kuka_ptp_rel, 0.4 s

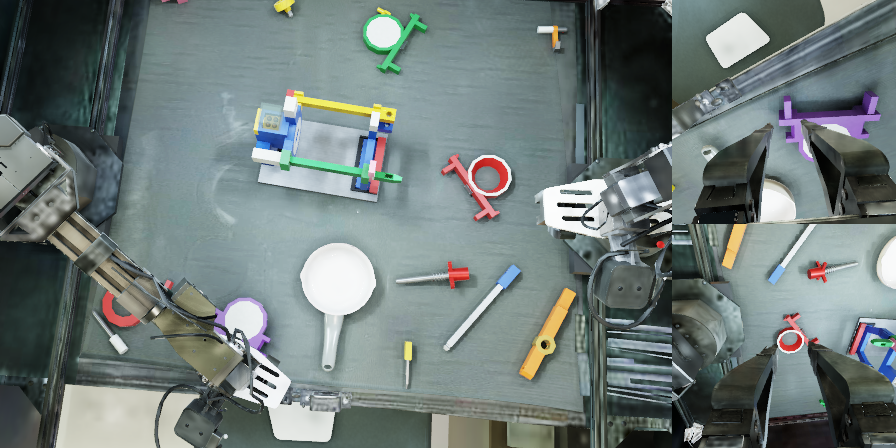R joints 24 -36 27 0 91 -68, -77 -289 264, -4 11 -99, -4 99 11, 26. L joints -38 23 2 -1 63 77, -271 115 64, -2 0 -100, 42 91 -1, 24. Camera -272 -11 1031, 23 1 -97, 7 -100 0

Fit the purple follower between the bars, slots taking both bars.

R: GRIP(26.5)
L: PTP_REL {A1 -0.08, A2 1.47, A3 1.04, A4 -0.01, A5 -2.51, A6 -0.03}
L: GRIP(23.4)
